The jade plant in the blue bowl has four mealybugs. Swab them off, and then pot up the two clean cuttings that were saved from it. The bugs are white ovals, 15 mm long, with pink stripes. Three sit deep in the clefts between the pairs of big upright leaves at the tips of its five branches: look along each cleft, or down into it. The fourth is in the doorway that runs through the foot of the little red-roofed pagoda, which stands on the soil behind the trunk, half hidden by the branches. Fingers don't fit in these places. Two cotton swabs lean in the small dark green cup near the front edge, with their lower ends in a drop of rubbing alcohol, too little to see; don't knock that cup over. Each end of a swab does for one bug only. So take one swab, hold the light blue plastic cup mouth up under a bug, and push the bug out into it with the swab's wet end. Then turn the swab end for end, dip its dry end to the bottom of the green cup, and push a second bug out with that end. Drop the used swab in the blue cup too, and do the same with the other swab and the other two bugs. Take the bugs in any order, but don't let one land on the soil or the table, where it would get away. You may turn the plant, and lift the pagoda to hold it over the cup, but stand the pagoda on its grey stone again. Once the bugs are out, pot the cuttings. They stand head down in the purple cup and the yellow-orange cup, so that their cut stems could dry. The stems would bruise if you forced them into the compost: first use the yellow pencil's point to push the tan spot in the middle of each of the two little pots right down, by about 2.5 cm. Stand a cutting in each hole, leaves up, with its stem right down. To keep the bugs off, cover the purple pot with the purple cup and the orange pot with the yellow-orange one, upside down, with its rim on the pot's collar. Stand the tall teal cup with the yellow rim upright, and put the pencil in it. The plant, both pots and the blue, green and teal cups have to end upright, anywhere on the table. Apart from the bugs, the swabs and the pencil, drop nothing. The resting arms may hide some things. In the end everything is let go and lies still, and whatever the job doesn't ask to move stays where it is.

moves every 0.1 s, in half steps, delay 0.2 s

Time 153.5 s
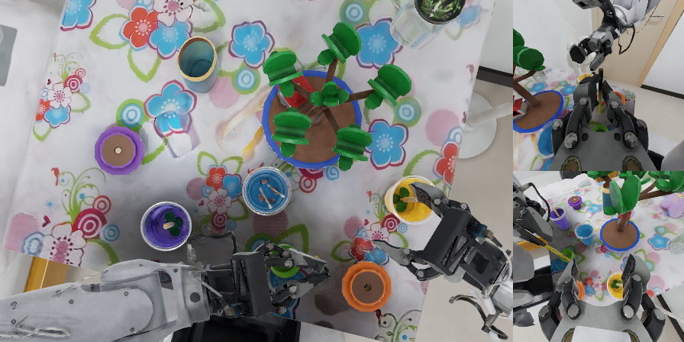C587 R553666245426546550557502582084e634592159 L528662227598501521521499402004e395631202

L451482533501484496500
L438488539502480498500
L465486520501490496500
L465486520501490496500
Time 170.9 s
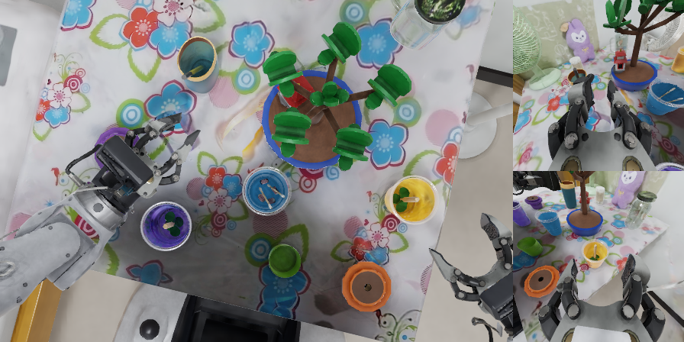C587 R583679238451524584584487553084e633595152 L487678274572509569567515427022e388624198

R526526483504508501500 L557492466487508516500e504506497
R519518491504506501500 L564494471485506519500
R517514493504506501500 L570488472487506516500
R509512494 L570488472487508518500
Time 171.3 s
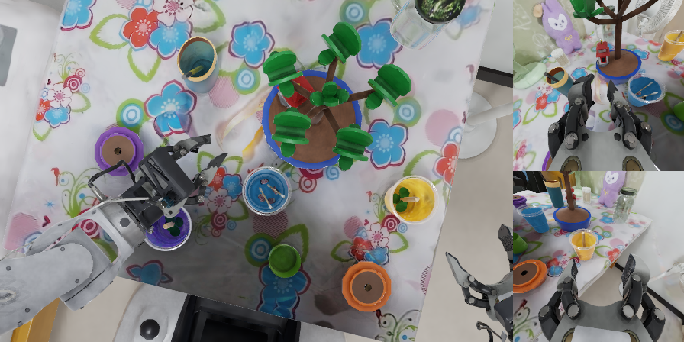C587 R591684235459519589589485544084e633598155 L499678267573527563561517423022e389624199

R501506496e499506494 L570490472487508518500
Re499504492 L573486473489508516500
L574488471487508518500
L574488471487508518500
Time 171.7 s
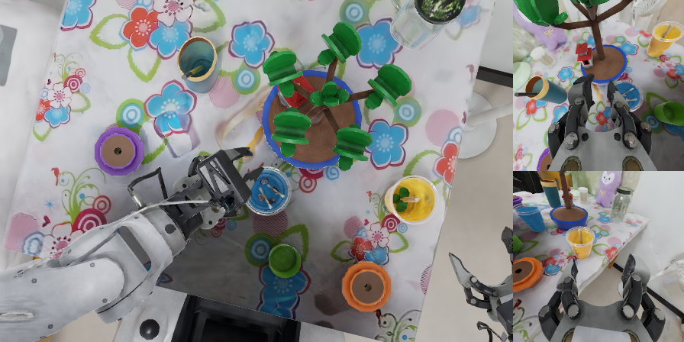C587 R592685234460518590589485543084e632599156 L512678262570544556555517418022e395630202

L574486471487508516500
L572488471487508518500e579550521
L572488471487508518500e589548521
L573488473487506518500
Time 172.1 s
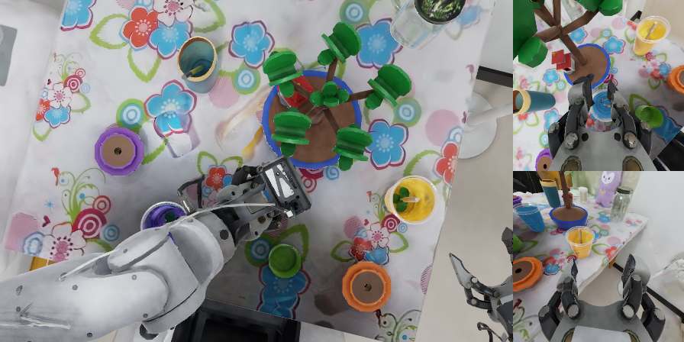C587 R592685234460518590589485543084e632599156 L525678256564560547548517414022e408639208

L571492474487506520500
L573490473487508518500
L571492474487508518500
L569496474487508520500
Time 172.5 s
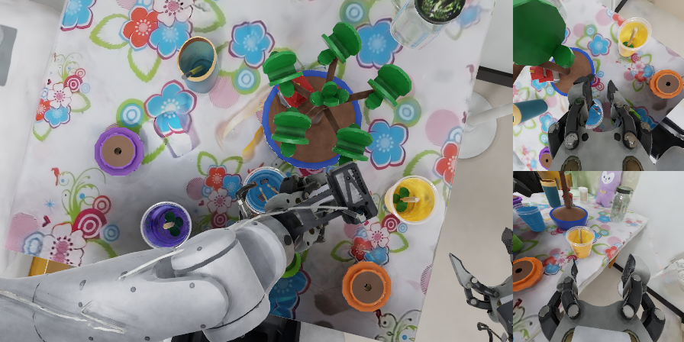C587 R592685234460518590589485543084e632599156 L539677250556573538542514410022e427646213

L573496473487508520500
L567496476487506520500
L567504487485508521500
L562512496483508521500
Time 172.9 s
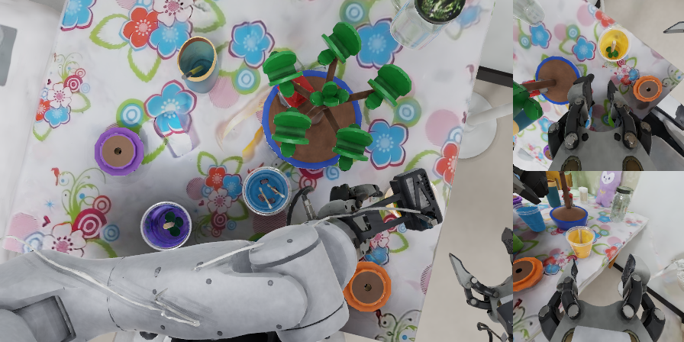C587 R592685234460518590589485543084e632599156 L552676245546584528537511408022e448646219

L549514504487506518500
L538514508489504516500e559464539
L526516510490504514500e544462543
L519512517494504511500
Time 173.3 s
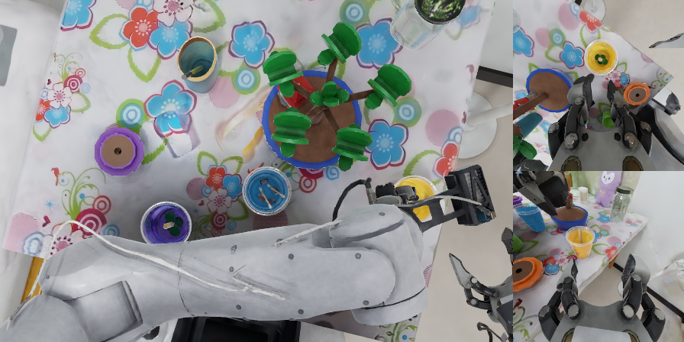C587 R592685234460518590589485543084e632599156 L563679244536592516531505405022e464642224

L518510511495502509500
L515508508495502507500
L511506504497502505500e512470534
L509506505497502505500e509466541
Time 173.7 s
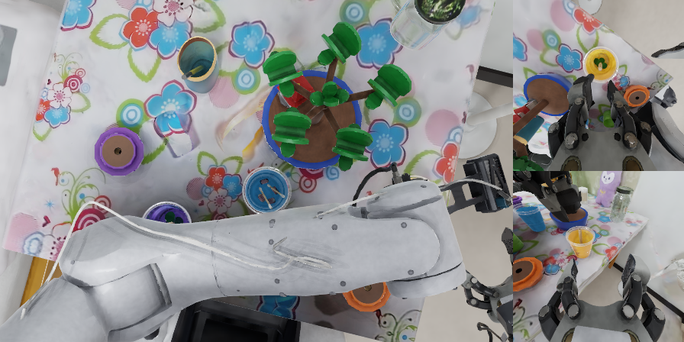C587 R592685234460518590589485543084e632599156 L567682246530595512528504404022e471636229

L506506513499502506500
L508508511497502507500
L509506505e514474522
L505502503e504478522
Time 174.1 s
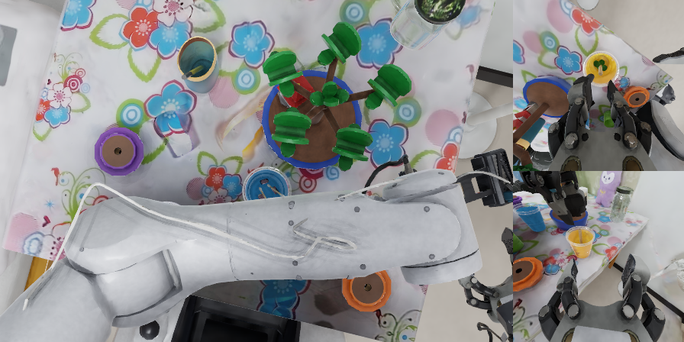C587 R592685234460518590589485543084e632599156 L569683247526596510527502404022e473631234

L497500507
hold
hold
hold
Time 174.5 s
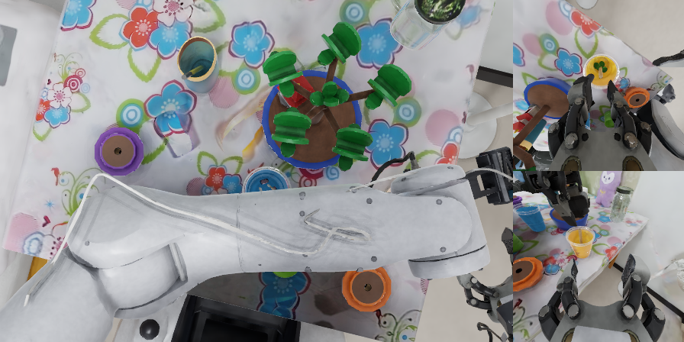C587 R592685234460518590589485543084e632599156 L569683248526596509527502404022e475629236

L500504500
L500508500498498502500
L502516502
L504520501498498500500e503482518
L504522501e501478520
L500520510
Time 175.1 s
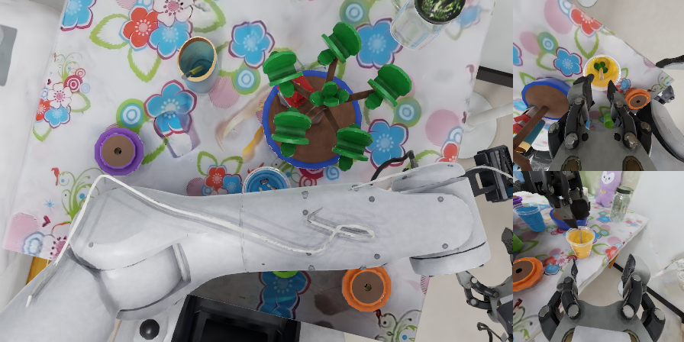C587 R592685234460518590589485543084e632599156 L570686247526596508528500404022e475628236

L501518504
L502512500
L504512497e506486509
L504514499e506484511
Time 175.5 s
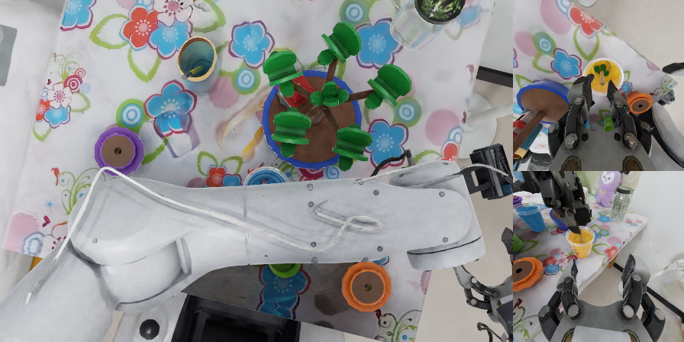C587 R592685234460518590589485543084e632599156 L570689249525596509529501404022e475626238

L501512506
L501510504
L504506497
L502504498498500500495
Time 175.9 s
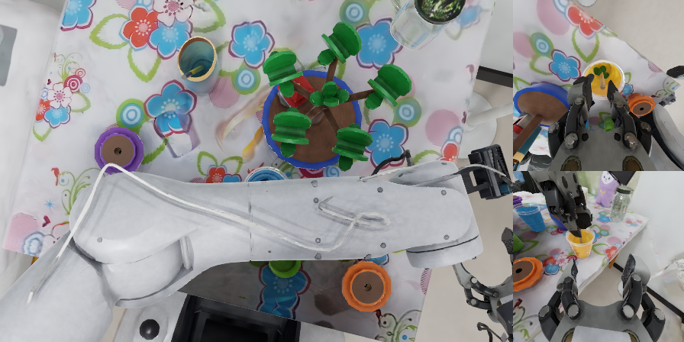C587 R592685234460518590589485543084e632599156 L571692249525596509529501404022e476624239

L501502496498500500495e503490506
L500502498498500500492e501492508
L498500502502500500492
L498500502500500500493
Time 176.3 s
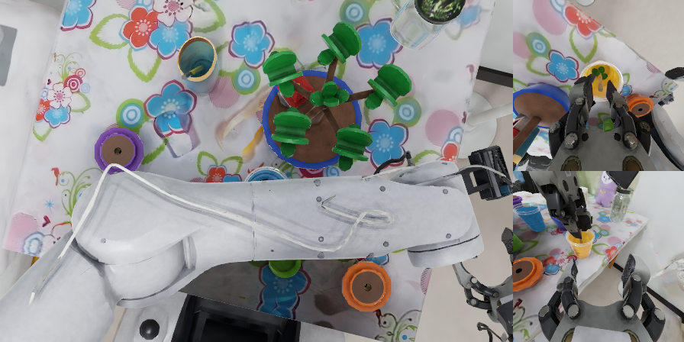C587 R592685234460518590589485543084e632599156 L571692248525596508529500404016e477624239

L502500500500500500495
L502500498500500500495
L502500498500500500495
L500500500500500500495
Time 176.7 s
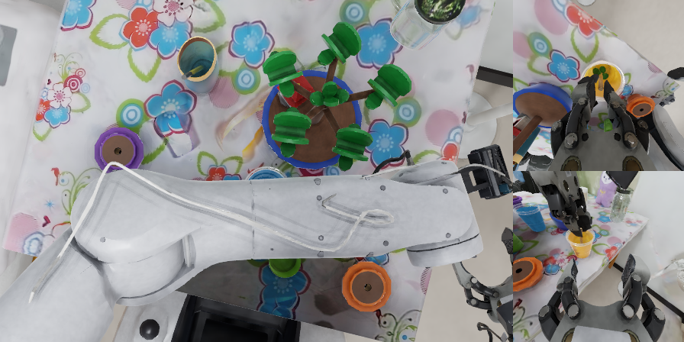C587 R592685234460518590589485543084e632599156 L571692249525596508529501404008e477623240

L500500500500500500495
L500500500500500500495
L500500500500500500506
hold
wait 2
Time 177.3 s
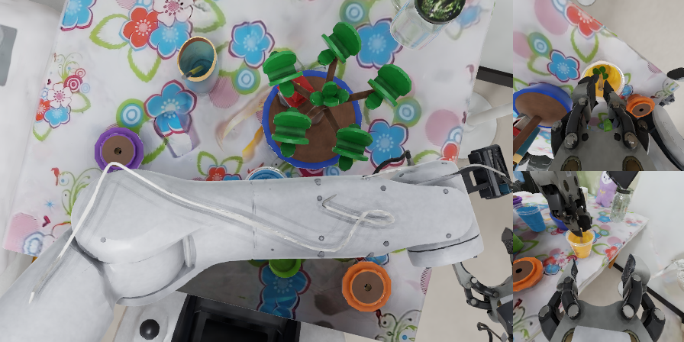C587 R592685234460518590589485543084e632599156 L571692249525596508529501404008e477623240

L500488500
L502478498
L504450499
R498498500 L504432499
L504450501e500466526
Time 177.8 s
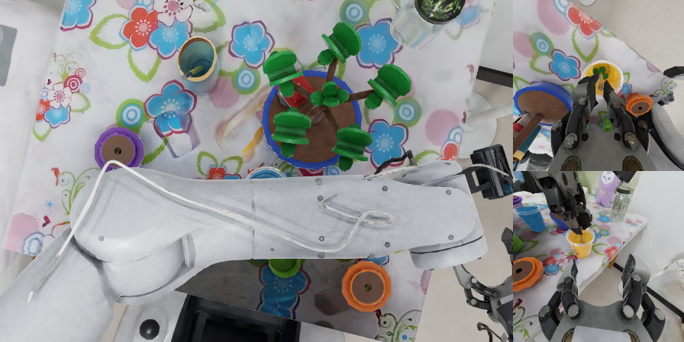C587 R592685234460518590589485543084e632599156 L571689248524597508529501404008e477622241

R490490502504494499492 L502452502e499462529
R482482503508488497492 L497440505
R486482502508488499484 L502438502502502498500
R476470502512482498484 L500446498502504489500
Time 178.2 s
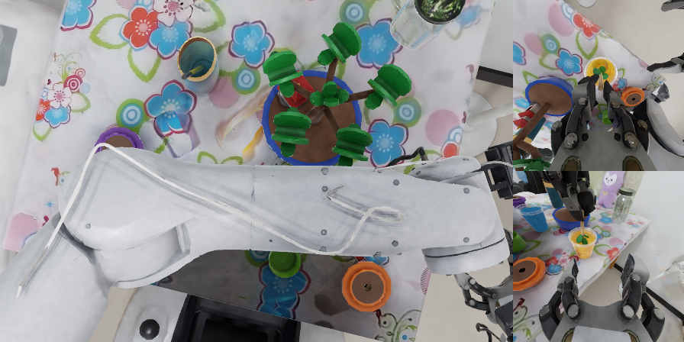C587 R589684234456517588587483546078e632599155 L571677249524597508529501404008e475616246

R464460502516472497484 L489448498506506485500e460472537
R456450505518468497484 L481456497508508476500e432480540
R457448507520468497484 L473470498513512469500
R457446507522468496484 L464486494513512467500
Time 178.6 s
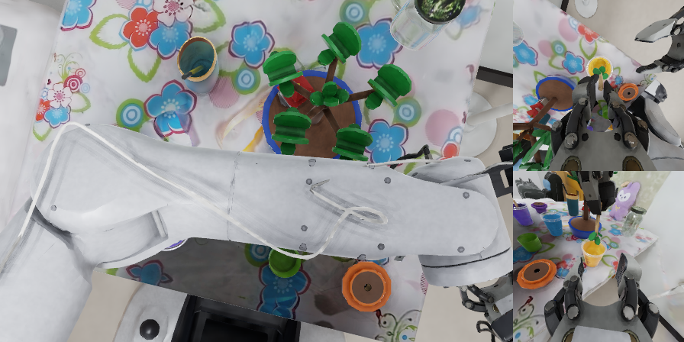C587 R582677233441510580577478560055e633598155 L570666248536593511526501403008e468613250

R454448506520468497484 L463488488511512468500
R452448506520468499484 L465488488510512466500
R450446506520466499489 L465488488508512466500
R448448507520466497495 L463490486506512466500
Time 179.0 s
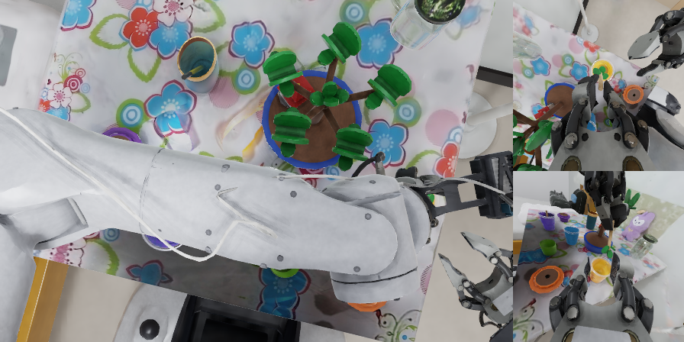C587 R573667233424501565561467572032e633597157 L564662248559580515519505402008e449616253

R451446508522466498500 L463488488506514464500
R450444506520466499500 L461490488506514466500
R450448506520466497500 L460490491504512467500
R450446504520466499500 L461490488503512467500
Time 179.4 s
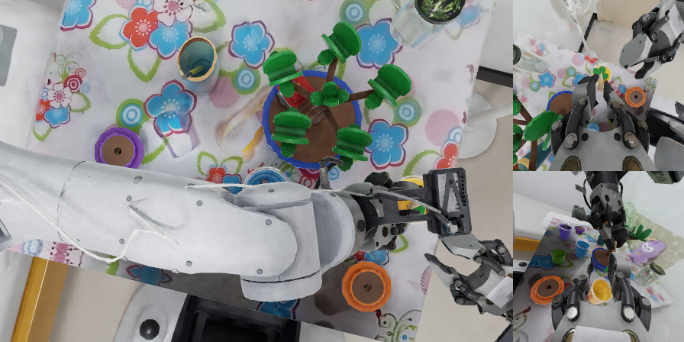C587 R563657233410496544541456580027e633597161 L558659246578561513511507401008e430620249

R450448504520466499500e497508529 L462492490503512467500
R458458505516474499500e498508523 L462490490502514465500
R468466503512480500500 L460490491500514465500e438504460
R480482499506488499500 L461494495499514468500e451504462
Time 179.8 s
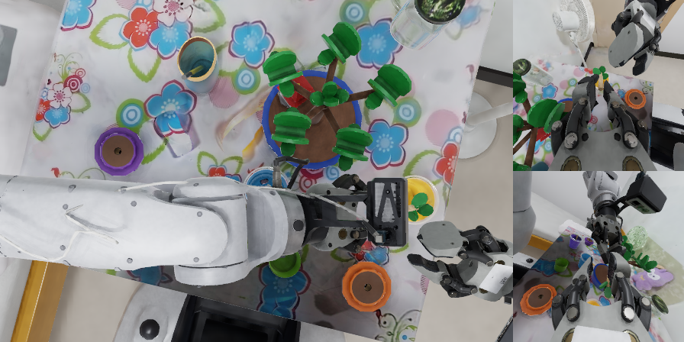C587 R554648234403493522522445581027e633597166 L551655244593537505502508400008e414621242

R490488504504494499500 L461492497497512468500
R496496501 L461490498497512468500
L463492496496514466500
L463492496494514466500
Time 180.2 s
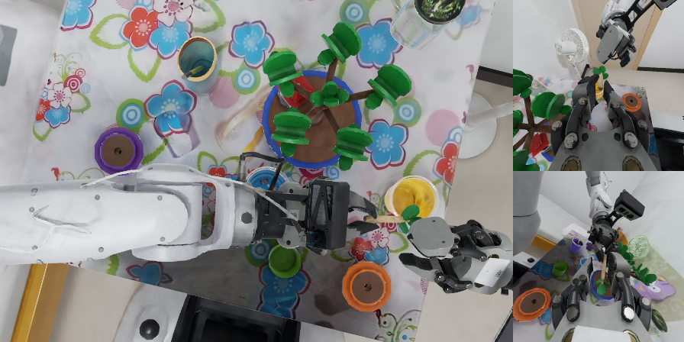C587 R551646234402493517517443580027e633597168 L543651242599513494493508401008e406621237

L463494496493514469500
L465494496493514471500
L471496497494512477500
L479496495495508481500
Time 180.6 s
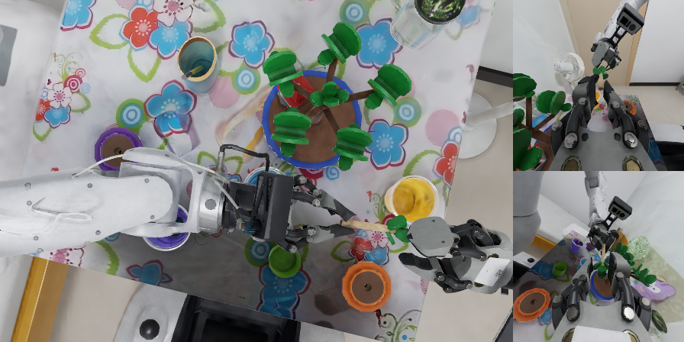C587 R551645234402493516517443580027e633597168 L536648241598488483484507402008e405622234

L483496497497506484500
L485498494498508486500
L487496496496506487500
L489496498496506489500e509516492
